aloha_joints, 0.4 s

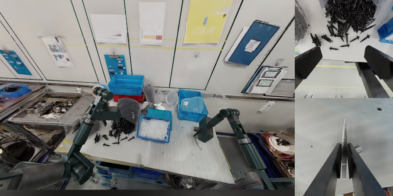R joints -78 64 88 -103 40 106 -54, 496 -352 69, 8 22 -97, 91 -41 -2, 9. L joints -117 -103 118 -99 -2 128 -29, 526 250 178, 1 0 -100, -5 -100 0, 80. Torso joints 280. Base. Camera 105 -2 755, 77 1 -63, 0 -100 -1
[-2.044, -1.799, 2.055, -1.731, -0.035, 2.240, -0.503, 1.00, -1.361, 1.124, 1.544, -1.798, 0.702, 1.853, -0.941, 0.11, 0.280, 0.000, 0.000, 0.000]

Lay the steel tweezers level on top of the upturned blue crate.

[-2.044, -1.799, 2.055, -1.731, -0.035, 2.240, -0.503, 1.00, -1.144, 1.330, 1.463, -1.732, 0.430, 1.963, -0.524, 0.00, 0.280, 0.000, 0.000, 0.001]
